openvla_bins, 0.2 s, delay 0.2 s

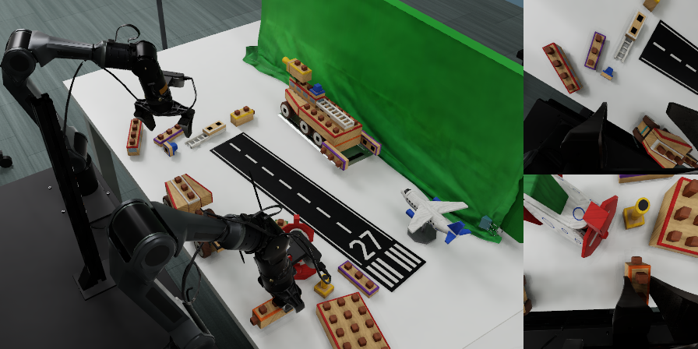R 44 253 1126, 15 66 73, 55 56 -62, 31. L -232 -117 1407, 13 63 76, 93 19 -31, 98. Camera 994, 0 -74 -67

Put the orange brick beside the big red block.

129 131 131 128 128 128 0 128 128 128 128 128 128 255
